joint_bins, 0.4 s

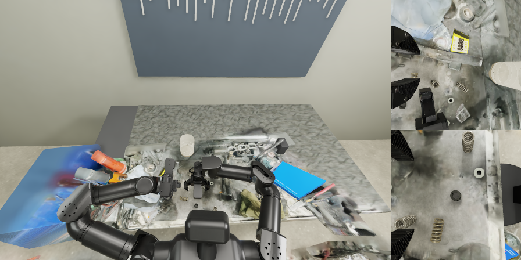R joints -92 -22 95 -98 5 -14 84, 388 18 96, -1 -1 -100, 0 100 -1, 105. L joints 46 114 62 -143 166 16 72, 363 159 230, 45 -6 -89, -9 -100 2, 40. Camera -96 62 1199, 67 -3 -74, -1 -100 3

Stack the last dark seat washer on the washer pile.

123 132 133 142 124 118 123 254 128 128 128 128 128 128 128 99
